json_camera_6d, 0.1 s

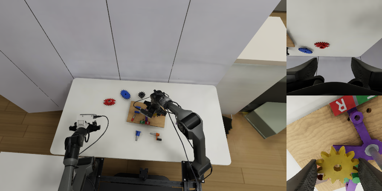R 75 118 1096, -1 50 86, -84 -48 27, 53. L -320 159 945, -4 -23 97, -100 1 -4, 69. Camera 1091, 1 -49 -87
{"right": {"position": [0.075, 0.118, 1.096], "rotation": [-0.550, 0.719, -0.425, -0.835, -0.478, 0.271], "gripper": 0.053}, "left": {"position": [-0.320, 0.159, 0.945], "rotation": [0.004, 0.973, 0.233, -0.999, 0.012, -0.035], "gripper": 0.069}}

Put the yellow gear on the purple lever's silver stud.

{"right": {"position": [0.077, 0.116, 1.106], "rotation": [-0.483, 0.758, -0.438, -0.876, -0.424, 0.231], "gripper": 0.012}, "left": {"position": [-0.320, 0.159, 0.945], "rotation": [0.005, 0.973, 0.233, -0.999, 0.013, -0.035], "gripper": 0.069}}
